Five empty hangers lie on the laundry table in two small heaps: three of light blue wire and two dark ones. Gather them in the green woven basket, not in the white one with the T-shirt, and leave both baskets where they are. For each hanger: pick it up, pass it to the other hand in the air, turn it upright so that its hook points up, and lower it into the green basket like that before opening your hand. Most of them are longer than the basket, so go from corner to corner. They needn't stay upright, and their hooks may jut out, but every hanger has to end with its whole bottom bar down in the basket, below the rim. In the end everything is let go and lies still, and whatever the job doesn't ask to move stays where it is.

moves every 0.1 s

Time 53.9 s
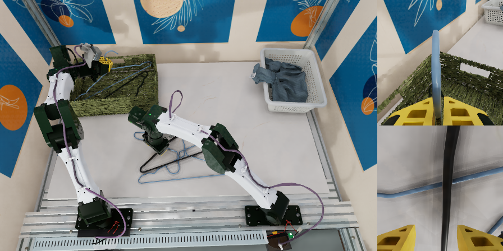C560 R464736364490599500575508435034 L417691441577528558558508419004

R508532497497500493500 L499519502504500502496
R509533497497500492500 L499519502503500502496
R510534497496500492500 L499519502503500502496
R509534496496500492500 L500523501
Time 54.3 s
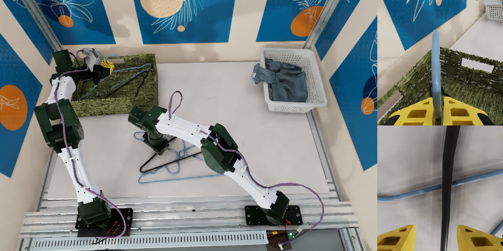C560 R464737364490600500575507435034 L417695441576527558558510419004

R509532496497500493500 L500523501
R508529496497500493500 L500519501
R508527497497500493500 L500515501
R509527497497500493500 L500514500
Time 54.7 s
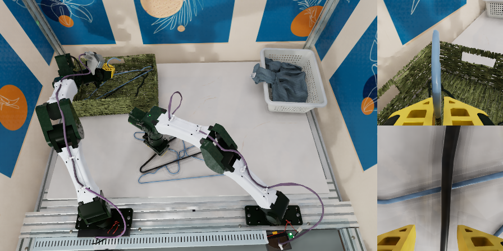C560 R464738364491600500575507434034 L417700441576527559558510419004

R509527496497500493500 L500515500
R509526496497500493500 L500515499
R508523497498500494500 L500513499
R507515498498500496500 L500511499
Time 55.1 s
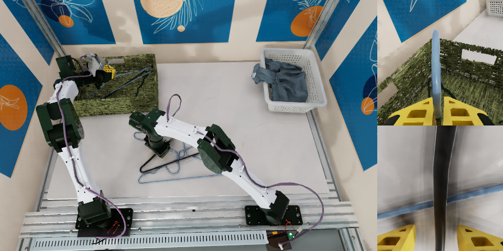C560 R465743363494600498575503434034 L417701441576527559558511419004

R505508498 L500508499
R505508498 L500507499
R504508497 L500507498
R504508498 L500507499
R504508498 L500507499
R504507498 L500506499
R504508498 L500506499
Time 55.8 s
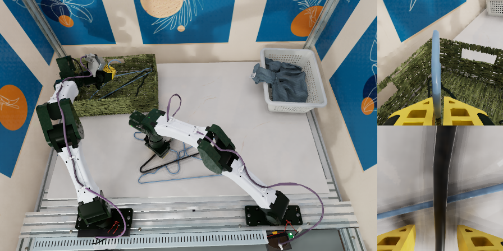C560 R465743363494600498575503434034 L417702441576527559558511419004

R504508497 L500505499
R504508498 L500504500
R504508498 L500502500
R504507498
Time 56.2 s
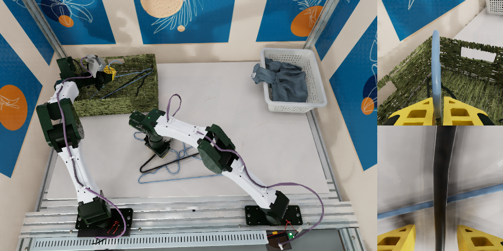C560 R465743363494600498575503434034 L418703441576527558558511419004

R504508498
R504507497
R504508498
R504508498499500497466 L500501501499500500526
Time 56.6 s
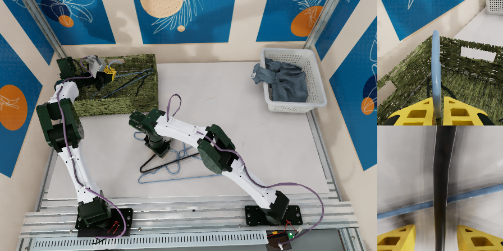C560 R465743363494600498575503434034 L418703440576527558558512419004

R504508498499500497466 L500501501499500500526
R503507498500500498487 L500500501499500500519
R503507499500500498494
R503507500500500498494
